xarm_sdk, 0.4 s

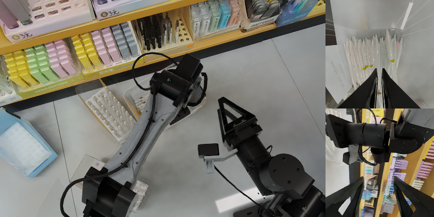R 275 -185 252, 98 15 -10, 8 16 98, 65. L 372 -95 63, 17 -2 -99, -96 -23 -16, 12. Camera 150 -3 792, 30 -10 -95, -30 -95 0
right.set_servo_cartesian([275.4, -185.2, 252.3, 96.1, 8.5, 99.7])
right.set_gripper_position(562)
left.set_servo_cartesian([372.4, -94.9, 62.9, -170.7, -3.3, -76.8])
left.set_gripper_position(106)

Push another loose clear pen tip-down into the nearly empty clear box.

right.set_servo_cartesian([275.5, -185.3, 252.3, 96.1, 8.5, 99.9])
right.set_gripper_position(563)
left.set_servo_cartesian([372.0, -96.1, 69.0, -170.3, -3.7, -76.8])
left.set_gripper_position(101)
